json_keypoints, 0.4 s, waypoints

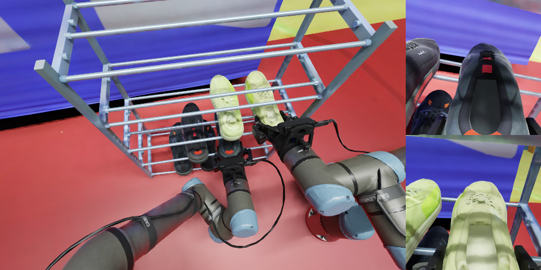R 372 -212 395, 92 -6 -39, -3 -100 8, 76. L 360 -97 239, 92 -19 -35, -11 -97 23, 85. Camera 110 68 928, 42 -10 -90, -23 -97 0
{"right": {"points": [262.0, -205.0, 441.8, 373.9, -164.4, 391.4, 370.5, -260.3, 398.6]}, "left": {"points": [249.5, -74.4, 281.2, 354.0, -147.3, 251.3, 365.2, -46.3, 226.8]}}

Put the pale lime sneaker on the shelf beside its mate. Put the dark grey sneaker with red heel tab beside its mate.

{"right": {"points": [272.4, -210.8, 439.1, 384.6, -161.1, 391.9, 381.1, -268.6, 392.7]}, "left": {"points": [268.2, -87.8, 271.5, 376.0, -131.8, 227.9, 382.8, -67.3, 227.9]}}
